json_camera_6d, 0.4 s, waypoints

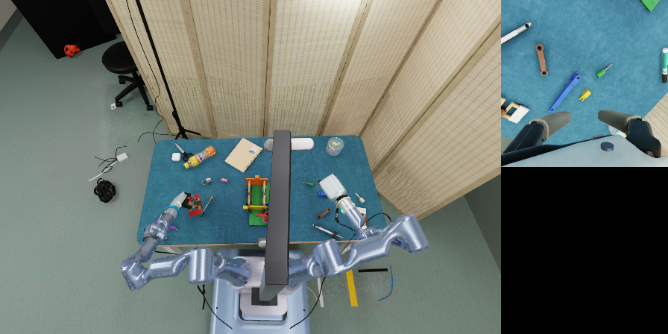R 357 104 1239, 5 18 98, -56 -81 18, 30, tips -6 70 133, -4 123 141, -12 86 85, -30 86 81, -49 91 78. L -291 195 1384, 77 27 57, -27 -67 69, 25, tips -8 71 134, -6 121 141, 5 86 85, 23 87 81, 41 93 78. Camera 1403, -1 -49 -87
{"right": {"position": [0.357, 0.104, 1.239], "rotation": [-0.828, 0.557, -0.058, -0.558, -0.811, 0.179], "gripper": 0.030, "thumb": [-0.006, 0.070, 0.133], "index": [-0.004, 0.123, 0.141], "middle": [-0.012, 0.086, 0.085], "ring": [-0.030, 0.086, 0.081], "little": [-0.049, 0.091, 0.078]}, "left": {"position": [-0.291, 0.195, 1.384], "rotation": [-0.571, 0.690, 0.445, -0.272, -0.670, 0.691], "gripper": 0.025, "thumb": [-0.008, 0.071, 0.134], "index": [-0.006, 0.121, 0.141], "middle": [0.005, 0.086, 0.085], "ring": [0.023, 0.087, 0.081], "little": [0.041, 0.093, 0.078]}}

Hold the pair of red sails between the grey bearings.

{"right": {"position": [0.357, 0.104, 1.239], "rotation": [-0.828, 0.557, -0.058, -0.558, -0.811, 0.177], "gripper": 0.033, "thumb": [-0.006, 0.071, 0.133], "index": [-0.004, 0.123, 0.141], "middle": [-0.012, 0.086, 0.085], "ring": [-0.030, 0.086, 0.081], "little": [-0.049, 0.091, 0.078]}, "left": {"position": [-0.355, 0.205, 1.418], "rotation": [-0.615, 0.614, 0.495, -0.356, -0.776, 0.520], "gripper": 0.000, "thumb": [-0.008, 0.071, 0.134], "index": [-0.006, 0.120, 0.141], "middle": [0.005, 0.086, 0.085], "ring": [0.023, 0.087, 0.081], "little": [0.041, 0.093, 0.078]}}
